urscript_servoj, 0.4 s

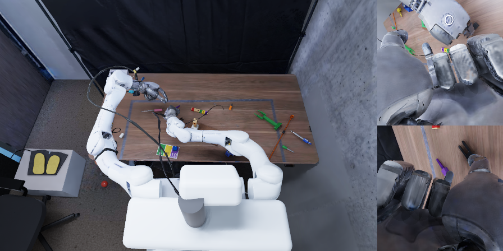R joints 0 -2 -90 -82 -74 -31 62, 561 149 104, 31 -46 -83, -91 -40 -12, 38, tips -54 -141 240, -50 -188 240, -25 -147 137, -3 -149 133, 15 -155 126. L joints 1 55 40 -82 -18 23 -76, 546 195 320, -65 -54 -54, 68 -9 -73, 30, tips -72 147 227, -72 185 227, -35 153 129, -16 156 127, 5 164 120. Camera -160 41 1321, 48 2 -88, -1 -100 -2
servoj([-0.0077, -0.0313, -1.5635, -1.4273, -1.2952, -0.5346, 1.0758]) # right
rq_move(154) # right
set_thumb([-0.054, -0.141, 0.240]) # right
set_index([-0.050, -0.188, 0.240]) # right
set_middle([-0.025, -0.147, 0.137]) # right
set_ring([-0.003, -0.149, 0.133]) # right
set_little([0.015, -0.155, 0.126]) # right
servoj([0.0099, 0.9642, 0.6975, -1.4390, -0.3094, 0.3943, -1.3183]) # left
rq_move(173) # left
set_thumb([-0.072, 0.147, 0.227]) # left
set_index([-0.072, 0.185, 0.227]) # left
set_middle([-0.035, 0.153, 0.129]) # left
set_ring([-0.016, 0.156, 0.127]) # left
set_little([0.005, 0.164, 0.120]) # left

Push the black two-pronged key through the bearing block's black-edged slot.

servoj([0.0055, 0.1498, -1.6307, -1.1489, -1.3069, -0.4588, 1.0529]) # right
rq_move(147) # right
set_thumb([-0.054, -0.142, 0.240]) # right
set_index([-0.050, -0.187, 0.240]) # right
servoj([-0.0498, 1.0089, 0.8073, -1.4396, -0.3922, 0.3723, -1.2667]) # left
rq_move(167) # left
set_thumb([-0.072, 0.148, 0.227]) # left
set_index([-0.071, 0.185, 0.227]) # left
